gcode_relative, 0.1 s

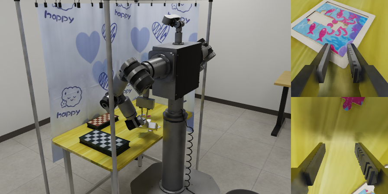R 382 -173 34, 5 5 -100, -96 -27 -6, 35. L 226 -34 18, 26 -75 -61, -94 -33 0, 20. Camera -761 1381 901, 55 -76 -34, -81 -59 0

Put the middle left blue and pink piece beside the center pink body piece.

T1 G91 G1 X-10.6 Y18.8 Z2.8 A0.2 B-0.5 C8.1 S35.3
T2 G91 G1 X0.0 Y0.0 Z0.0 A0.0 B0.0 C0.0 S20.0
